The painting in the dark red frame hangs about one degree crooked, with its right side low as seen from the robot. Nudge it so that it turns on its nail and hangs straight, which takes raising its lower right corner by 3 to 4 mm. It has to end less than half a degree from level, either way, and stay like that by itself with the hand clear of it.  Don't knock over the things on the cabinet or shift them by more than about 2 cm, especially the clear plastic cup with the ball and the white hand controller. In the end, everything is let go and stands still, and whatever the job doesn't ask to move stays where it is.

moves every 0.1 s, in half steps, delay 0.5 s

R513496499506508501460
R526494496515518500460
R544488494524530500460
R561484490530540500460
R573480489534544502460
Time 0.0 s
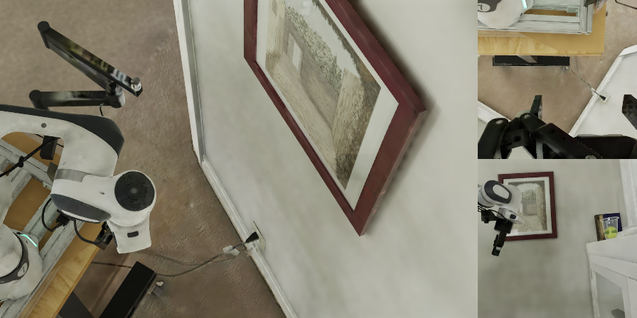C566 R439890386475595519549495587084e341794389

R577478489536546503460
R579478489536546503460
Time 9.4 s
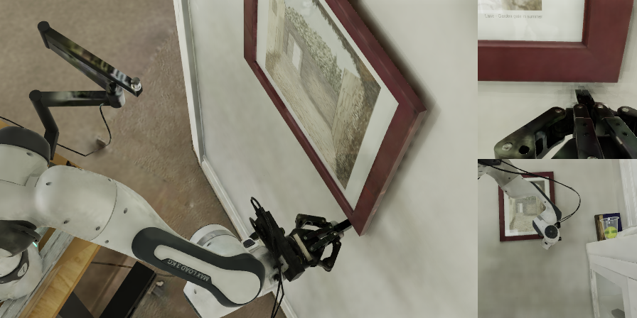C566 R560868375587506548548500412000e409797367

R506492487
R505492489
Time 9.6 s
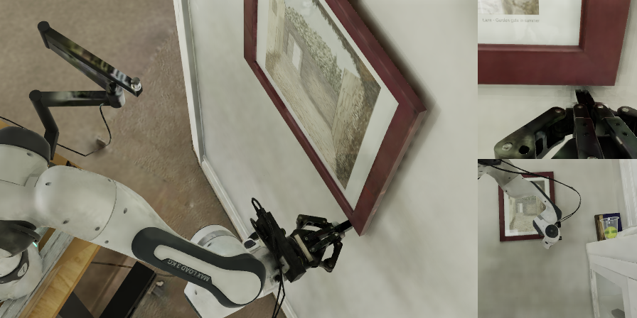C566 R561867374587506548548500413000e409797367

R504494491
R502494495
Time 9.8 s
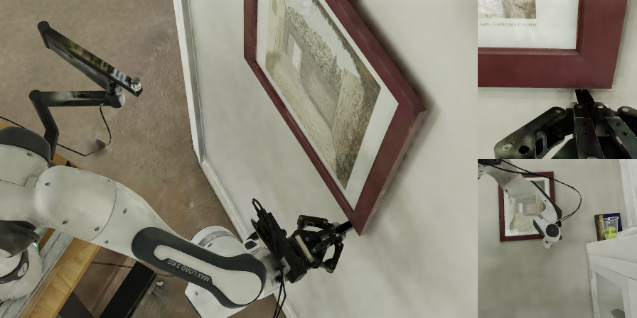C566 R561866374587506548549500413000e409797367

R502496495
R502496496
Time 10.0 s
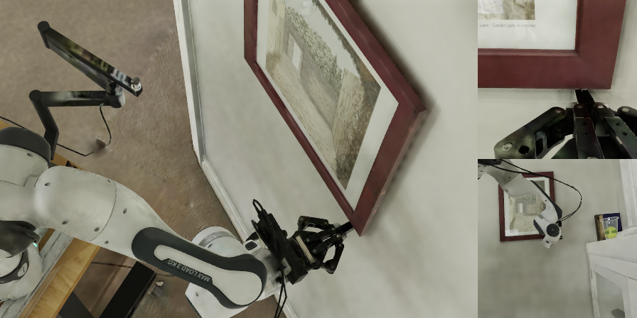C566 R561866373587506549549500413000e409797367

R501496498
hold
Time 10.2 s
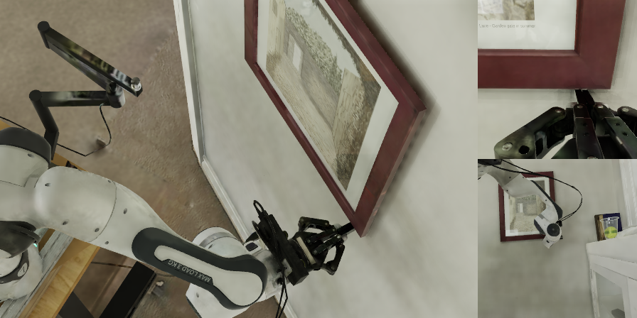C566 R562866373587506549549500413000e409798367

hold
hold
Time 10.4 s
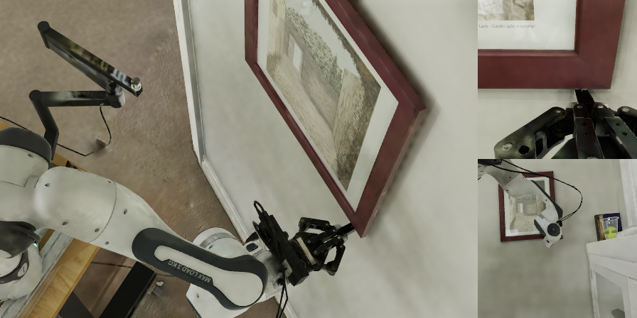C566 R562866373587506549549500413000e410798366

hold
R498506505
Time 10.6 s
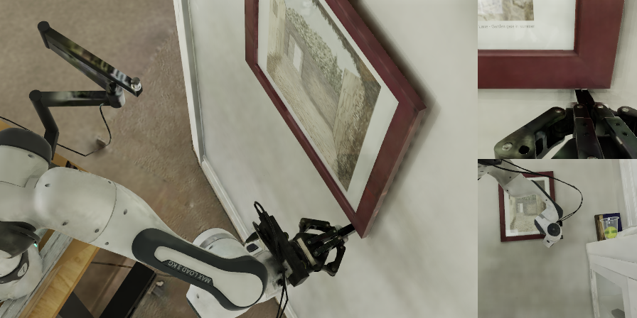C566 R562866372587506548548500413000e410798366

R496514509
R489522510
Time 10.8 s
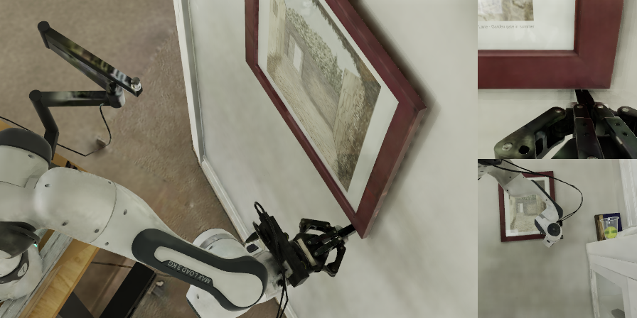C566 R562866372587506548548500412000e410798366

R483528510
R463530499501500498540
R446526489501502498540
R423518476500502496540
R404506470500502496540
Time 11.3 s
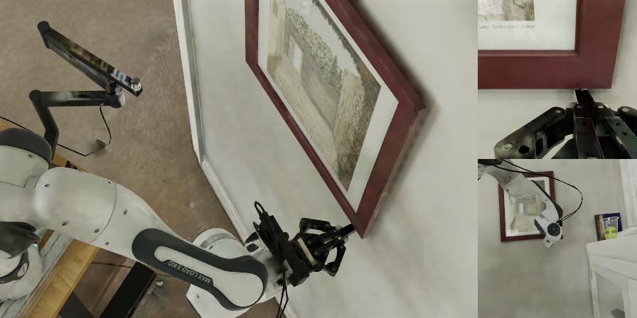C566 R562866372587506548549500413000e410798366

R396496469498500495540
R412490480498500495540
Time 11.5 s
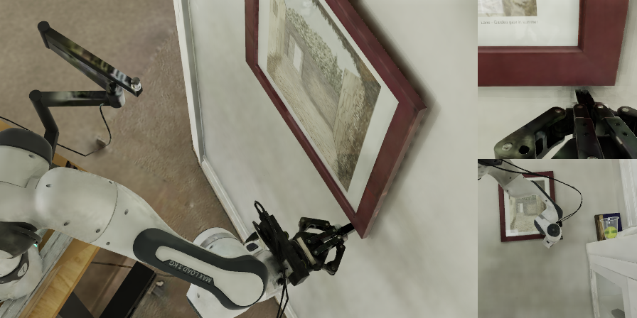C566 R562867373587507549549501413001e410798366

R418488487498498495540
R424490492498498495536
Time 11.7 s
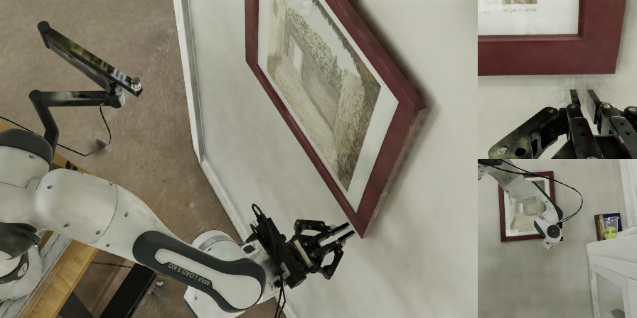C566 R560870372587507549549502413016e409798366

R427494491498498495527
R432494491498498495518
